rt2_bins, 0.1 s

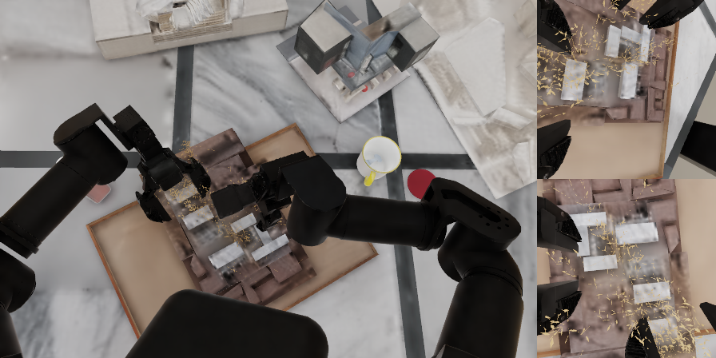R 354 -39 130, -5 19 -98, 92 39 3, 38. L 356 113 120, -48 -34 -81, -58 81 1, 82. Camera 146 -4 1020, 30 -7 -95, -2 -100 7

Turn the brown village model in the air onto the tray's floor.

0 127 130 127 126 128 131 136 129 127 128 128 127 124 0
